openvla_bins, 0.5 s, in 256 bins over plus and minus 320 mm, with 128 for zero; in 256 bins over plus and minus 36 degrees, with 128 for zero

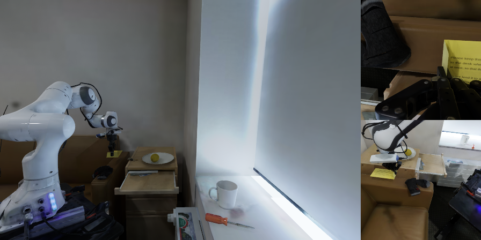R -549 279 1434, 1 100 0, -9 0 100, 2. Camera 732, 2 -99 -13

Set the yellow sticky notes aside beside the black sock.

128 146 130 127 128 129 0
